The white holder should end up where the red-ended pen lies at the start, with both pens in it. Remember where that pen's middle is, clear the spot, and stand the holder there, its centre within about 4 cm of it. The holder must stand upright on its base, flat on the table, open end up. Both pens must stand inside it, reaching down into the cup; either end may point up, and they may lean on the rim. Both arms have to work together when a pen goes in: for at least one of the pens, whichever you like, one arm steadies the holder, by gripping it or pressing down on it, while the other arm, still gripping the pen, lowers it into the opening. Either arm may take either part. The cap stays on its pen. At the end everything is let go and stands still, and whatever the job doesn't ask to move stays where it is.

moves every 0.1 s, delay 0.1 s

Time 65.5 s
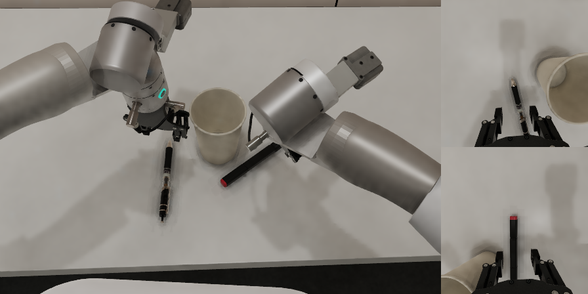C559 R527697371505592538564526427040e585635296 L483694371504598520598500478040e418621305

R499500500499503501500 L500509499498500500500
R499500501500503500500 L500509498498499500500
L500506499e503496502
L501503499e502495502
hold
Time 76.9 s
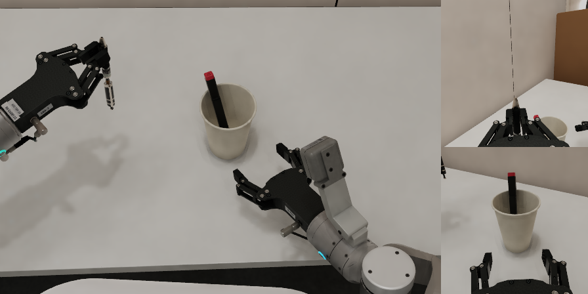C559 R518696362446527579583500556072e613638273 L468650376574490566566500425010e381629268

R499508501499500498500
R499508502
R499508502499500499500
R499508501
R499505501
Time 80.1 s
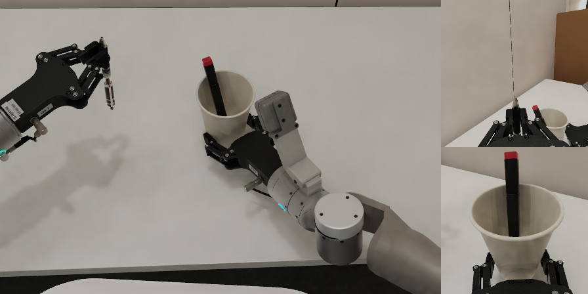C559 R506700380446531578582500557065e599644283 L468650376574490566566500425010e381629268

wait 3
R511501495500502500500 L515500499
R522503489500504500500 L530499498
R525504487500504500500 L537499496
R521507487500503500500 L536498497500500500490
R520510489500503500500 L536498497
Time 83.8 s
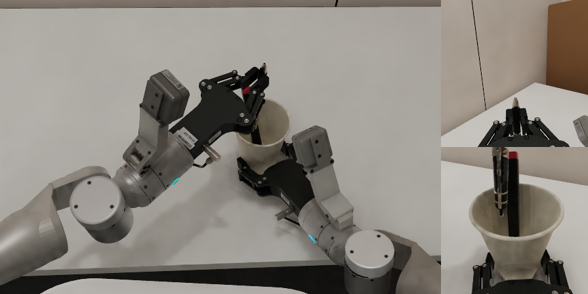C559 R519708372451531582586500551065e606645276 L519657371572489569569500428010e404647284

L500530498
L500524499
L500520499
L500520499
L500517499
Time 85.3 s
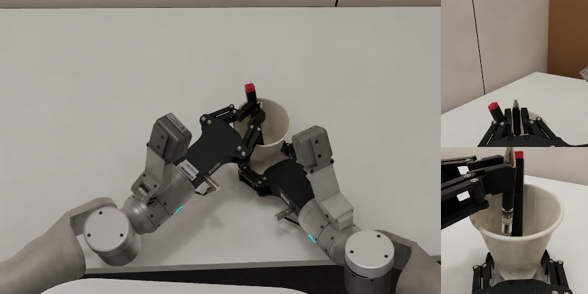C559 R519708372451531582586500551065e606645276 L519677372571490569570500428023e411655282

L501501499500500500506
L500501499
hold
hold
hold
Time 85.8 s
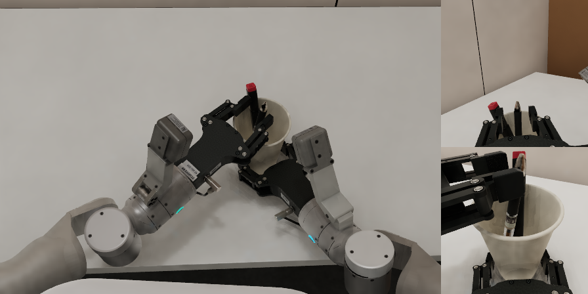C559 R519708372451531582586500551065e606645276 L519677371571489569570501428037e411655282

hold
hold
hold
R501500500500501500514 L493493493500500500507
R501500500500501500508 L487486486500500499507
R499500499500500500506 L484482484500500500511
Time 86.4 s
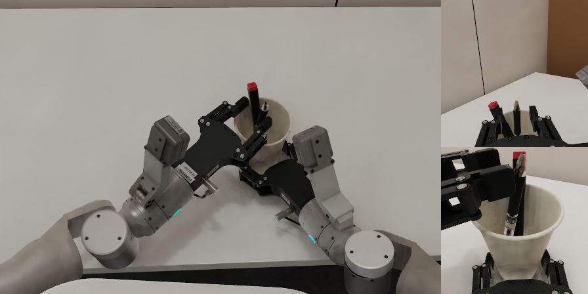C559 R520708373452531582586500550068e606645276 L517676369571489569570500428041e408654281

L485480485500500500508
R507497487 L487473488500500500512
R516494475 L489470490500500500509
R514498480 L494478495500500499505
R512491481 L496477497500500499508
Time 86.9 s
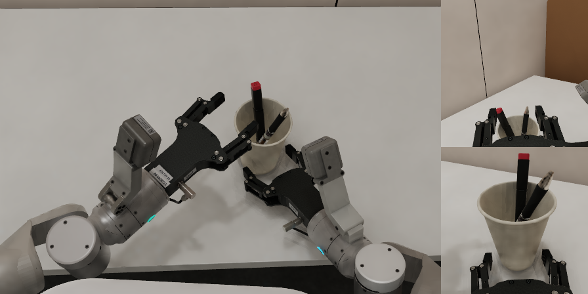C559 R523706367452530582586499550072e610643273 L511665363571490569570500428057e398648277

R515482476 L495471496500500500507
R516468478 L494462496501500500512
R511456483 L495462496501500500509
R505467493 L497475498501500499506
R502486499e505497493 L498489500e498501497
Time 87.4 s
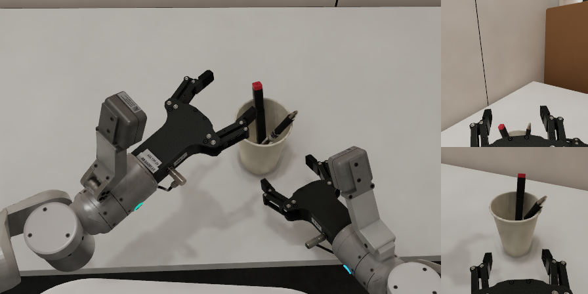C559 R528696357452532582586500550072e620636266 L509653361572491569569500428070e393643276

Re501503496 L499499501
hold
hold
hold
hold
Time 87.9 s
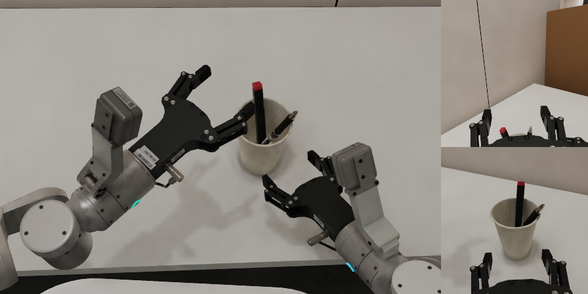C559 R529692357452531582586500550072e621635264 L508650361571490569570500428071e392643275

hold
hold
hold
hold
hold
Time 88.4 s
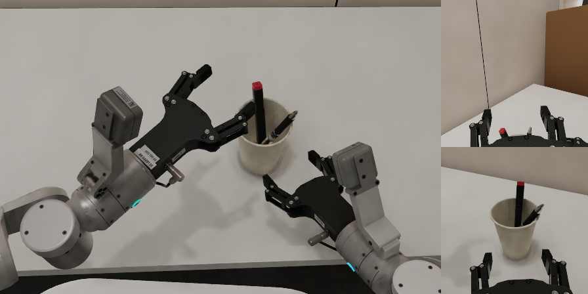C559 R529692357452531582586500550072e621635264 L509650361571489569570500428071e392643275

hold
hold
hold
hold
hold
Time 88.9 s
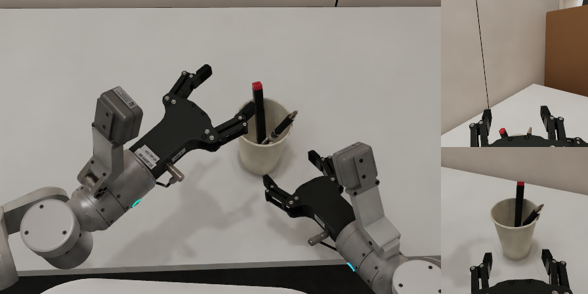C559 R529692357452531582586500550072e621635264 L509650361571489569570500428071e392643275

done
